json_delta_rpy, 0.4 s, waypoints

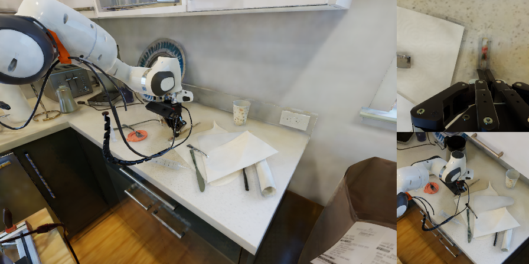R 680 79 14, 0 -1 -100, -1 100 -1, 6. Camera 209 -494 475, 63 57 -52, 66 -75 -2

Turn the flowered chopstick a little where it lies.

{"arm": {"position": {"x": -0.4, "y": -9.7, "z": -1.2}, "rotation": {"roll": 0.6, "pitch": 0.1, "yaw": 8.9}, "grip": 0.00}}
